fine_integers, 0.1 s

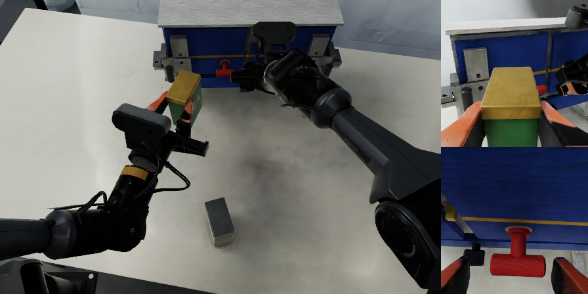R 479 -40 161, 64 11 -76, 16 -99 -1, 69. L 335 118 228, 98 -19 -6, -20 -98 -2, 40. Camera 6 -3 704, 47 6 -88, 14 -99 1
47899,-4029,16143,-28800,-2299,-10623,6930,33483,11774,22797,21873,-2399,20739,4001

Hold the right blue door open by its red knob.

48453,-4083,16691,-28616,-2212,-10848,6984,33478,11737,22853,21841,-2459,20733,2390
